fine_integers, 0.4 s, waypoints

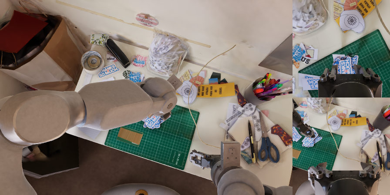R 321 -215 172, 35 1 -94, 2 -100 0, 94. L 464 -60 42, 5 -6 -100, -69 -72 1, 45. Camera 267 -24 1103, 22 1 -97, 3 -100 0
32124,-21533,17180,-30907,-302,-5515,9445,46377,-6050,4220,28822,-11547,1117,4486

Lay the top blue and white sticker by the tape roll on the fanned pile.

32030,-21567,17092,-30901,-280,-5525,9437,44138,2894,9220,28372,-11381,2731,4509
